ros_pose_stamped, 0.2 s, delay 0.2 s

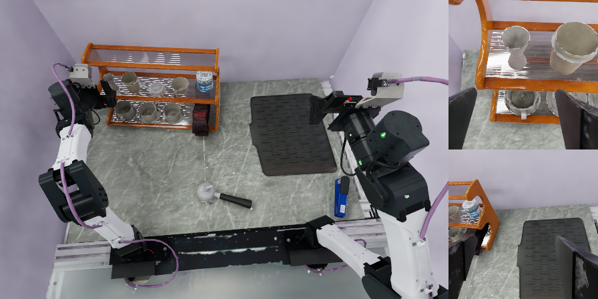R 257 -260 487, 100 6 -3, 5 -98 -17, 87. L 532 423 237, 96 -9 -28, -10 -100 -1, 87. Camera -100 17 957, 45 -3 -89, -7 -100 0
right_pose: {position: {x: 0.2574, y: -0.2598, z: 0.4868}, orientation: {x: -0.718, y: 0.039, z: -0.690, w: 0.079}}
right_gripper: {position: 0.0875}
left_pose: {position: {x: 0.5318, y: 0.4228, z: 0.2366}, orientation: {x: 0.799, y: -0.040, z: 0.599, w: 0.027}}
left_gripper: {position: 0.0868}

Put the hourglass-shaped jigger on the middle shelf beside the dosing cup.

right_pose: {position: {x: 0.2573, y: -0.2599, z: 0.4870}, orientation: {x: -0.718, y: 0.039, z: -0.690, w: 0.079}}
left_pose: {position: {x: 0.4428, y: 0.3737, z: 0.2432}, orientation: {x: 0.777, y: -0.082, z: 0.622, w: 0.053}}
left_gripper: {position: 0.0873}
